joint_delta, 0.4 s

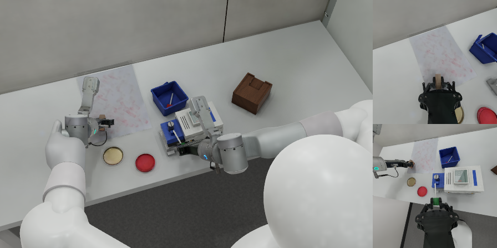R joints 77 20 -93 -105 127 -1 -68, 457 86 129, 61 29 -74, 18 -96 -23, 19. L joints -82 38 108 -50 -91 28 -12, 667 312 50, 60 -22 -77, -33 -94 0, 18. Camera -76 235 1119, 51 -15 -84, -28 -96 0

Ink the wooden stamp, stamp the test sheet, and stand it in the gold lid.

R503467464521506432493481 L500500500500500500500482
